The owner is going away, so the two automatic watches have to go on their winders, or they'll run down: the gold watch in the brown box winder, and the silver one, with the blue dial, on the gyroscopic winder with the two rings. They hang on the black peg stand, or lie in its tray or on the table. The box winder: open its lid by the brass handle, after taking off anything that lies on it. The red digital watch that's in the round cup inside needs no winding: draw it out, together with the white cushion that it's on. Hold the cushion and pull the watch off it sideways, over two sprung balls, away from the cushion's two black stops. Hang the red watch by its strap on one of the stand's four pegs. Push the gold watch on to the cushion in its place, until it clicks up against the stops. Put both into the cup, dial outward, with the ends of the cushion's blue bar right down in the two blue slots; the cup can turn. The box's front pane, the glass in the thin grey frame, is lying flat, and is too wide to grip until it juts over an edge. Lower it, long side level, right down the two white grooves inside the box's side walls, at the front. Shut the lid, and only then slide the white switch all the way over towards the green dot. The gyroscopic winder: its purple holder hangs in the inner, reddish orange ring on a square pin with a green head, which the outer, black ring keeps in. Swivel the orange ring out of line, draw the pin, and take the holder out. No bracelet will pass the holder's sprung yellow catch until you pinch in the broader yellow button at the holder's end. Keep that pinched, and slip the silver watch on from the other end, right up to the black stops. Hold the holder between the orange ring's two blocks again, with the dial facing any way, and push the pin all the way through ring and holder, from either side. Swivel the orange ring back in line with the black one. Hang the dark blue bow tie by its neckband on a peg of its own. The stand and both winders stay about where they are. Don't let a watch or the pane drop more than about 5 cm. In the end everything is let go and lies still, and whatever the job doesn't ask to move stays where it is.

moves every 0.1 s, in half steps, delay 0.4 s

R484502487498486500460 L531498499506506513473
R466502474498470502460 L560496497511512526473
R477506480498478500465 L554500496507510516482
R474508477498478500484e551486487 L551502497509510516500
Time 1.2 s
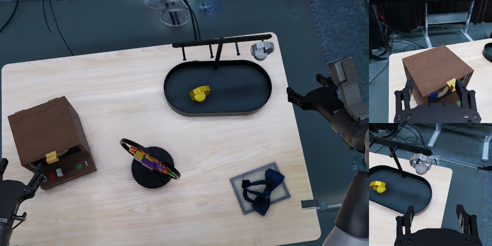C572 R567733353467558575592500540072e570727235 L408734307513527595599500487073e436711171

R453508467498468500494e566480486 L561502499513514527500
R446514460496464497500 L572506497515516527500e495484485
R438514458496462499500 L566508496518516526500e490488488
R462510475498478500500 L542512495509512516500
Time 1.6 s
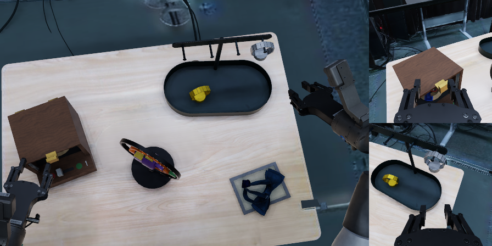C572 R561732350456558569584501554030e576726234 L417733306515523596597515481047e438709169

R464510475500480500500e543480489 L533512498508510514500
R447510466502472502500e550474491 L539510499514512521500
R457516468498476500500 L535510500512510514500
R453516469498478500500 L530510501512508514500
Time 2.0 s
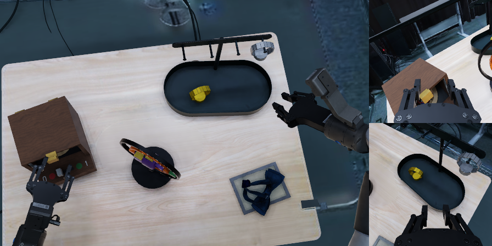C572 R551734342441559556570502572026e586723232 L429734306521516596590536474047e438707167

R441514467502474500500 L534510502515510519500
R445512470502476500500e536478504 L532512502514510515500e488508510
R445512468502476502500e543474508 L528512503514510515500e486508512
R444520461500474500500 L530514501513514519500
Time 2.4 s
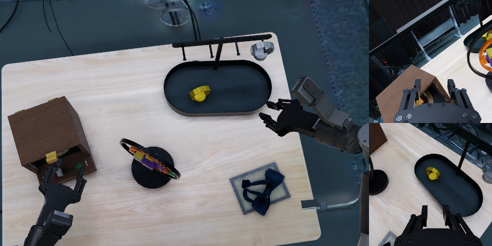C572 R543735338433558547559502581026e592720231 L435735306526512596584547471047e438708167

R442520463500476502500 L528512503513512517500
R443516467502476502500 L524512502515512517500
R441518465502474502500e520486524 L526514503515512517500
R443518467502474502500e524482527 L524514504513510517500
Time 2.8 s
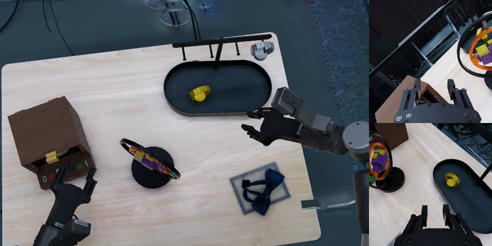C572 R531737330425557534542501591026e597716232 L442738306533505594573562471047e436710169

R447524466502474502500 L524514504513510517500
R442524463501472504500 L524514502515512517500
R451522467499476504500 L520512504514512515500
R451522469499476504500e506492536 L520514504515512517500
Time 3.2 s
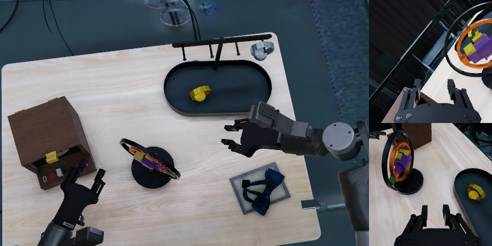C572 R519741323419555521525500597026e599715235 L447740306541500591561574472047e436712173

R449526466501472506500e507488542 L522516504517514519500e475512524
R465524471499476504500 L513512504514510515500e466506518
R484512487498490502500 L520514502513514519500
R494502499 L526518501518518524500
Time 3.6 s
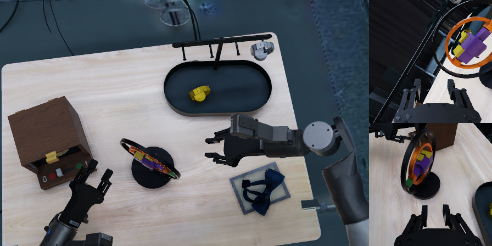C572 R510745317416553508509500600026e598715240 L451743306547497588551582475047e436715176

Re520482512 L524518504520520524500
Re524478514 L521518506518518524500e439502534
L513510504512512514500e439494521
L516514499510514514500
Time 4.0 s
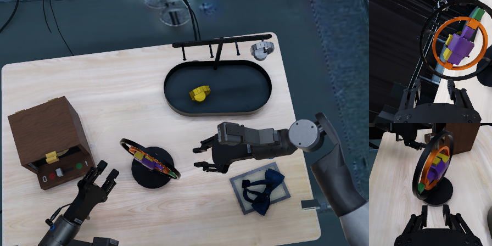C572 R503748312414550495495500600026e599714246 L455746306556495583537591480047e432717180

L516514501511514516500
L511510504509512516500
Re515486509 L508506503506508509500e467492514
Re516484511 L506506501507506507500e465492514
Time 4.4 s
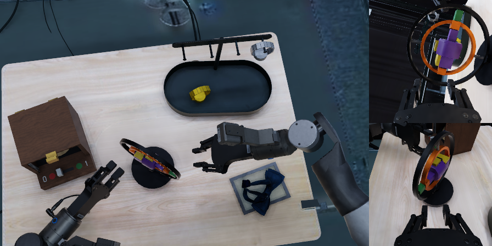C572 R503749312414550495495500600026e602711248 L459749307567495574519598489047e423718187

L511510498506510511500
L510510500506510513500
L510506502508510512500
L508506501506508509500
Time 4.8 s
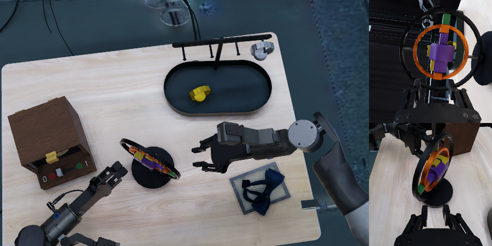C572 R503748312413550496495500600026e603710248 L462751307572497569510599495047e418718191

L504504503503504505500
Re507492505
Re507492505
hold
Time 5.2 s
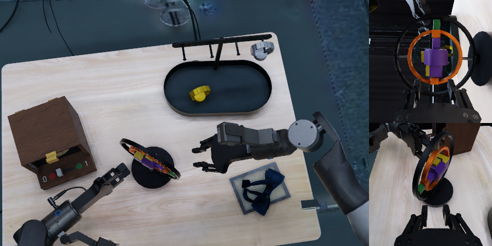C572 R503748312414550495495500600026e604709249 L464752307577500564501600499046e414717193

hold
hold
hold
L499502506
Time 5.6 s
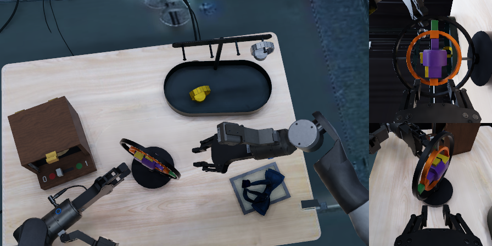C572 R503748312414550495495500600026e604708250 L464753307577500563500600500046e413717194

L496504511504498501500
L513502521
L531502528
L539498531
L533498528
L525498521
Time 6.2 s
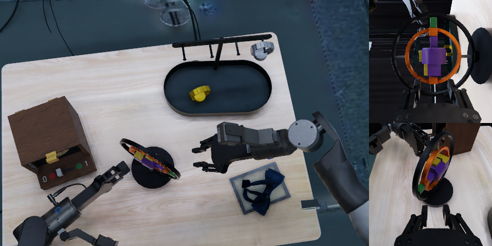C572 R503748312414550495495500600026e604708250 L464753309577500564499600501046e414718196

L519498516
L518500513
L513500508
L506500503
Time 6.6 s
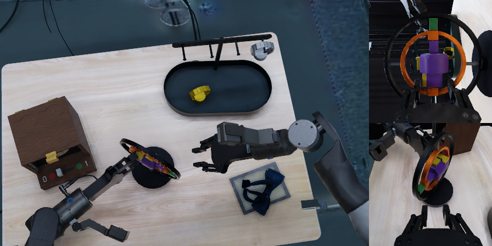C572 R503748312414550495495500600026e604708250 L470753314577499564500600502046e417721199

hold
L500500500498500500460
L500500500500500500460
L500500500500500500467
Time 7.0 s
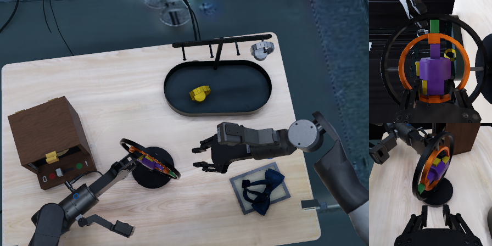C572 R503748312414550495495500600026e604708250 L473753316577499564500600502046e419722201

L500500502500500498476
L500500500500500500476
L500500500500500500476
L498500498500488500490
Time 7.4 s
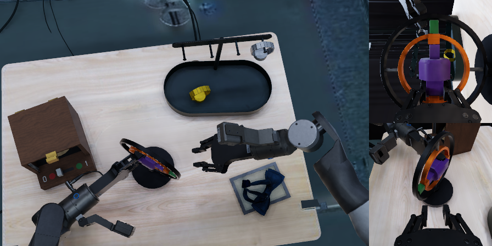C572 R503748312414550495495500600026e604708250 L473753316577499564500600502026e419722201

L497500495500474500490
L496500491498466500490
L496500491498466498490
L496500489500466498490e542488447
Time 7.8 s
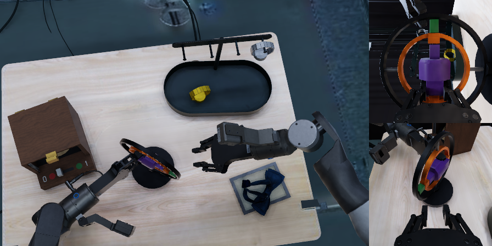C572 R503748312414550495495500600026e604708250 L473753316576499565500600502026e420722200

L496500489500468500490e543486451
L498500489498468500490
L498500489498466498490
L498500489498466498490
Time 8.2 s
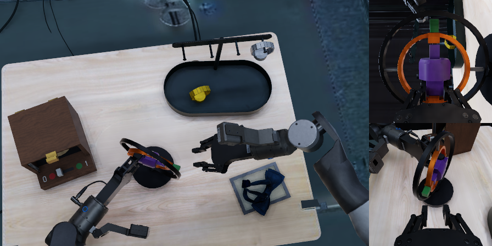C572 R503748312414550495495500600026e604708250 L472753316560499580500600502026e429721190

L498500489500468500490e540486471
L499500492500482500490e513492484
L501500496
hold
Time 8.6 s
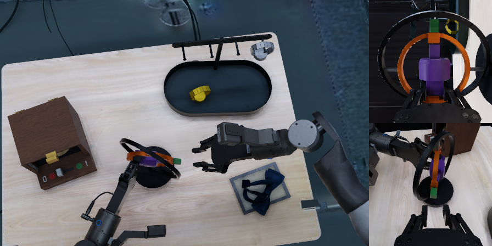C572 R503748312414550495495500600026e604708250 L471753315542499591499600502026e438719182

hold
R499500508
R496502513
R478512508
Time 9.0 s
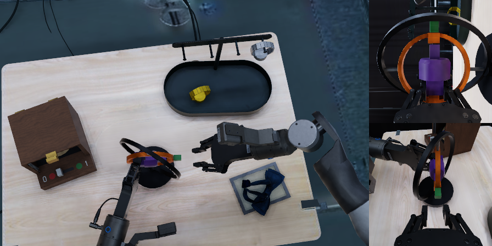C572 R503748312414550495495500600026e604709250 L471753314529499596499600502026e443717179

R465520500
R458522494
R460524497
R468518498
R478514498
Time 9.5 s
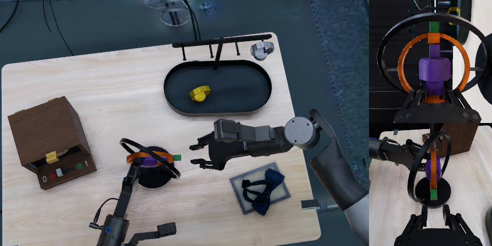C572 R501749314414550496495500600026e603709251 L471753313529499596499600501026e443717179

R488506500
R496502499
R500500500500500498494
R500502500500500498494
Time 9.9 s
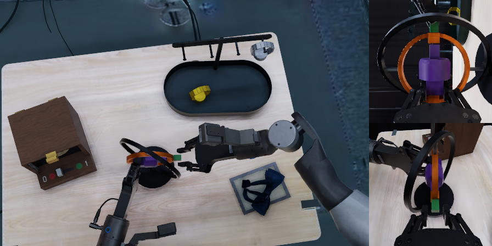C572 R494754313414550495495500600026e598713253 L471753313529499596499600501026e443717179

R498500500500500500488
R498500500500500500488
R500500500500500500490
R500500500500500500492
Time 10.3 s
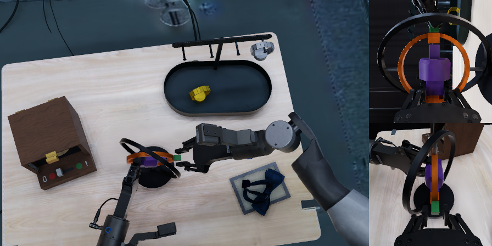C572 R492755313414551495495500600023e597713253 L471753313529499596499600501026e443717179

R500500500500500500495
R500500500500500500495
R518500499500500500504
R536500501
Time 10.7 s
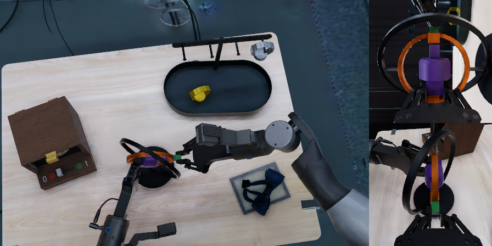C572 R492755313414551495495500600013e597713253 L471753313529499596499600501026e443717179

R552500503
R560500503
R560500503
R552500503
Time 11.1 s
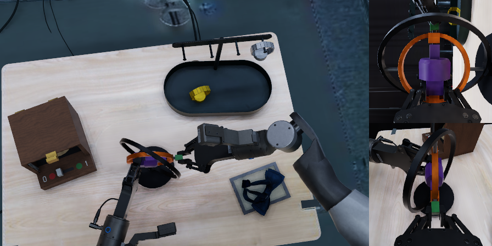C572 R494755313414551495495500600013e598712253 L471753313529499596499600501026e443717179

R542500502
R526502501
R522502500
R522500500e518480501
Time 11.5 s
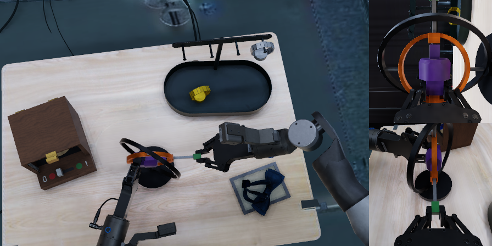C572 R505754314414551495495500600013e604709250 L471753313529499596499600501026e443717179

R522500500e520478502
R518502501
R514502501
R514502501
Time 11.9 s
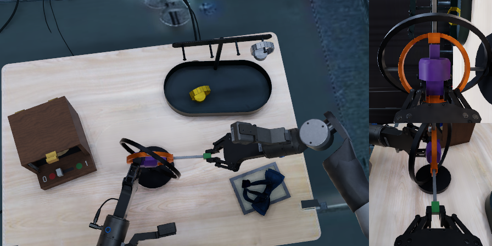C572 R511754314414550495495500600013e606707249 L471753313529499596499600501026e443717179

R514500501
R513502498
R512502500
R508502499e509488504
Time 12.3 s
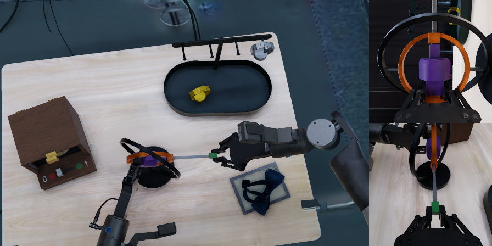C572 R514754314414550495495500600013e609704249 L471753313529499596499600501026e443717179

Re509488504
hold
hold
hold
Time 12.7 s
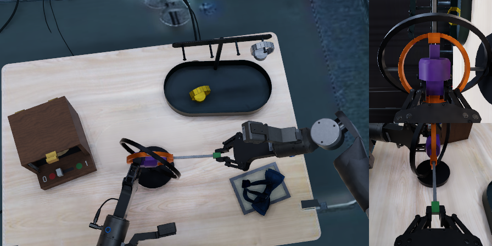C572 R516754314414550496495500600013e610703249 L471753313529499596499600501026e443717179

R500500498500500500490 L502500488
L502500476498500500490
L501498460
L501496449498500502490e472472464
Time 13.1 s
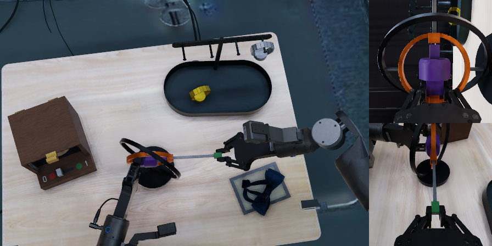C572 R517754314414550496495500600013e611702250 L471753313529499596499600501026e443717178

L484478454492510497490e444464463
L470458462487522492490
L471462482494516497490
R490500500e503494509 L470460486492516499490
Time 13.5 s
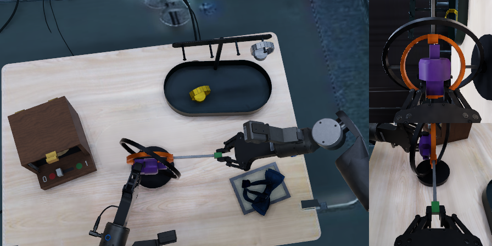C572 R517754314414551496495500600013e611702250 L471754308528500596499600500026e441714175

R480500498e500496510 L464448487487522494490
R482500499 L465450492492518497490
R486506499501500508490 L471448493490520498490
R488514500499500516490 L471442491483526495490
